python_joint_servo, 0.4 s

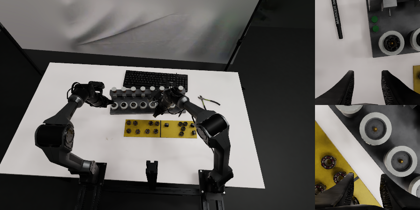R joints 36 116 -84 5 49 -22, 355 -25 100, 16 21 -96, 81 -59 1, 33. L joints 0 92 -60 -2 50 3, 339 301 139, 25 -1 -97, -4 -100 0, 33. Camera -131 -20 983, 50 1 -86, 6 -100 2
right.servo_j([0.629, 2.017, -1.463, 0.081, 0.860, -0.384])
right.gripper.move(0.033)
left.servo_j([-0.007, 1.613, -1.056, -0.040, 0.877, 0.058])
left.gripper.move(0.033)

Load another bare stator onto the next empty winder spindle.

right.servo_j([0.523, 1.924, -1.206, 0.183, 0.694, -0.661])
right.gripper.move(0.032)
